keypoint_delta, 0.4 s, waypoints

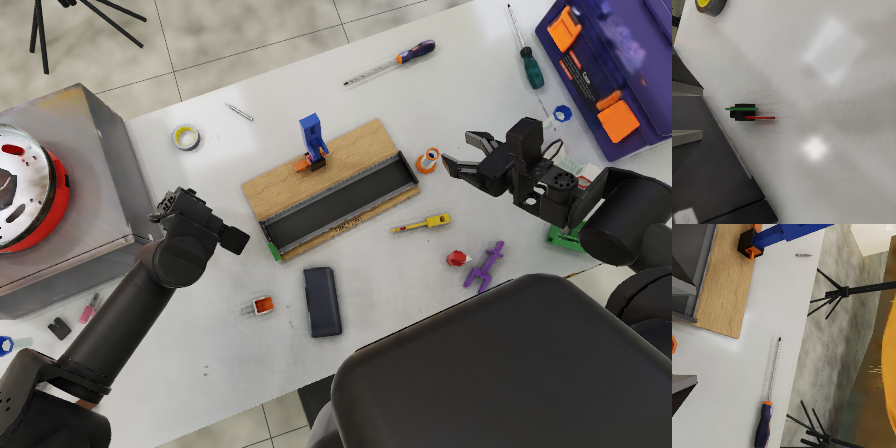R 237 704 283, -57 54 62, 74 0 68, 59. L -352 805 194, -54 79 29, -48 0 -88, 26. Camera 893, 0 98 19, 100 0 0

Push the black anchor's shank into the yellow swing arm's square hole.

R500500500497500497503500503 L456565526502499504497499496
